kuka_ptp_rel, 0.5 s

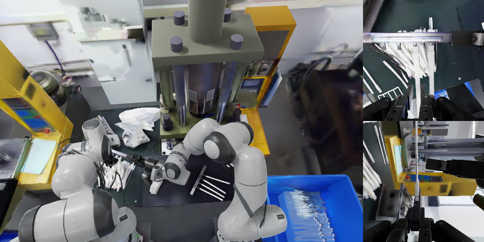R joints 4 42 37 -133 150 114 75, 399 259 192, 42 91 -2, 2 2 100, 16. L joints 26 -17 -17 -156 0 134 34, 351 356 221, -12 7 -99, -42 -91 -1, 17. Camera -101 -28 1327, 53 -1 -85, -6 -100 -2

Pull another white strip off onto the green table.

R: GRIP(0.0)
L: PTP_REL {A1 0.75, A2 3.57, A3 -0.36, A4 -0.04, A5 1.36, A6 3.31, A7 -1.71}
L: GRIP(17.2)
